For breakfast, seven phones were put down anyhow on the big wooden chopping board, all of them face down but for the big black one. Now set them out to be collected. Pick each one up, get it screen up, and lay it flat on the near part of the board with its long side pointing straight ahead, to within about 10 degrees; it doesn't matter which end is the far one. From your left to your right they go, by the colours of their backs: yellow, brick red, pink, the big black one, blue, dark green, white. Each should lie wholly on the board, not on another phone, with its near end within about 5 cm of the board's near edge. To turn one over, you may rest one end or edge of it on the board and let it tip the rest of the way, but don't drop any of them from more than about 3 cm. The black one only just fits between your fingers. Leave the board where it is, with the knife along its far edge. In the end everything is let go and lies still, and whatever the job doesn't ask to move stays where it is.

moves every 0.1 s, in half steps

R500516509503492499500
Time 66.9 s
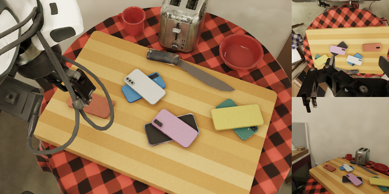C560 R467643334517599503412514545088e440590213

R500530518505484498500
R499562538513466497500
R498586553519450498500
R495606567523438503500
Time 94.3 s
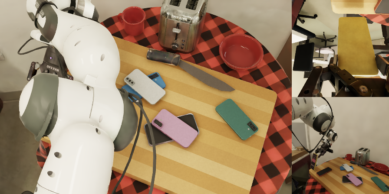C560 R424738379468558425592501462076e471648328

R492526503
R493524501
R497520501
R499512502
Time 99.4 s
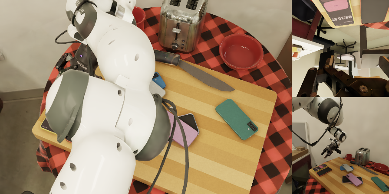C560 R443738386446563444574504433088e488637320

R632496431497586489500e611364377
R631504428496586487500
R632512431494586486500
R631516435494586486500
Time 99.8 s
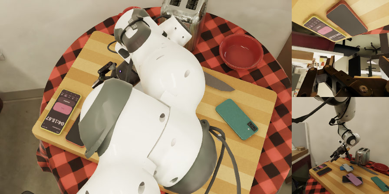C560 R467741383430567473540504408088e504625305

R635520439492584485500
R636524442492584485500
R637528444491582486500
R638532447490582488500
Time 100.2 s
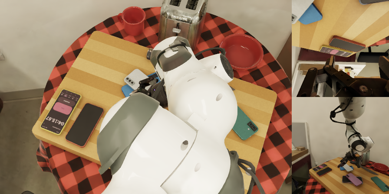C560 R491747379430571503500504400088e511619294

R638538447488580489500
R637542452487580491500
R627544455488572494500
R615546460488568496500
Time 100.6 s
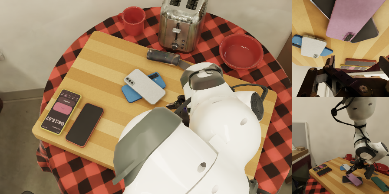C560 R515755375440576526465504407088e516618288

R593548467489556499500
R576552474490550502500
R553552480491534504500
R539548489493524505500
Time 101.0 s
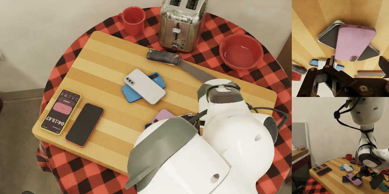C560 R529763371448578535447503415088e520622285

R523536494495516506500
R513528497496512507500
R502516496496510507500
R496510495496508507500
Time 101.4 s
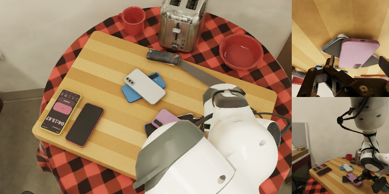C560 R532767372449578536445502417088e522626286

R494504495495508504500
R493500492495506504500
R491500491495506504500
R489500490495506504500
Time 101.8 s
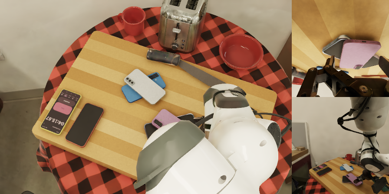C560 R533767372449578536444502417088e522626286

R489500490495506504500
R489500490497504505500
R493498492
R495498493
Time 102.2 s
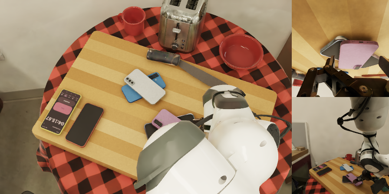C560 R532768371448578536443499418088e522626286

R497496496
R498494499
R496494503
R496494503
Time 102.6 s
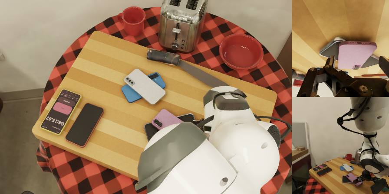C560 R532768370448578536442499418088e522626285

R496494503
R497496501
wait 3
R497502501500502500500
R495506502500506500500
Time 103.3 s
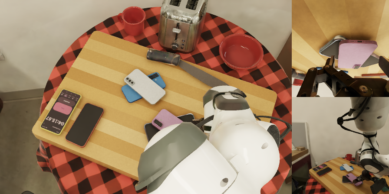C560 R531767371448577536442499419088e523626285

R494512503500508500500
R495518504499508497500
R500520504500506496500
R502522505500504496500
